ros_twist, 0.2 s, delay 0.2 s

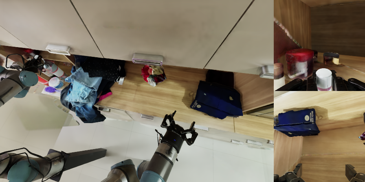R 438 -449 303, 87 -35 -35, 37 93 0, 87. L 661 564 292, 93 33 -18, 33 -94 0, 30. Camera 306 -318 876, 35 19 -92, 22 -97 -12

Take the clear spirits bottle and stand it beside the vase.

right_twist: {linear: {x: 0.000, y: 0.000, z: 0.000}, angular: {x: 0.00, y: 0.00, z: 0.00}}
right_gripper: {position: 0.087}
left_twist: {linear: {x: -0.018, y: -0.041, z: 0.024}, angular: {x: 0.00, y: 0.00, z: -0.10}}
left_gripper: {position: 0.008}
